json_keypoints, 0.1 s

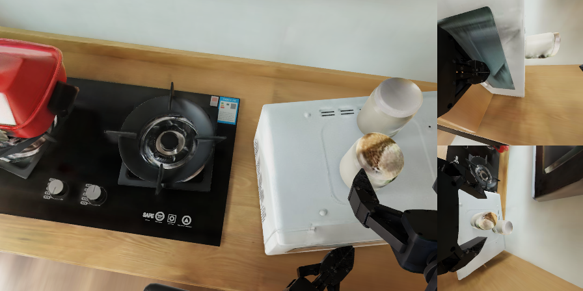R 371 -221 385, 79 14 -60, 16 -99 -1, 103. L 288 -252 107, 82 -55 -16, -56 -83 -1, 0. Camera 158 -10 890, 36 8 -93, 23 -97 0
{"right": {"points": [276.2, -237.2, 456.9, 361.1, -160.2, 385.8, 381.3, -281.5, 384.9]}, "left": {"points": [190.0, -186.0, 125.4, 282.7, -260.5, 106.6, 293.9, -243.9, 106.7]}}

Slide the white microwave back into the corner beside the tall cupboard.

{"left": {"points": [207.7, -177.1, 132.0, 303.4, -248.2, 115.6, 314.0, -231.2, 115.9]}}
